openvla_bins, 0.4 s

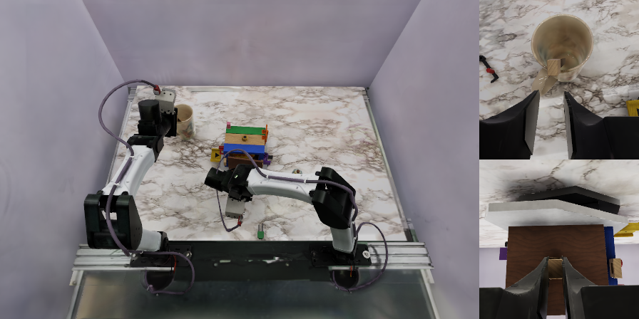R 16 54 956, 9 0 100, -99 -13 9, 14. L -248 -133 954, 8 -52 85, 99 16 1, 27. Camera 951, 1 -50 -87

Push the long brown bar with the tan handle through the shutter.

127 128 128 128 128 128 0 128 125 132 125 123 128 87
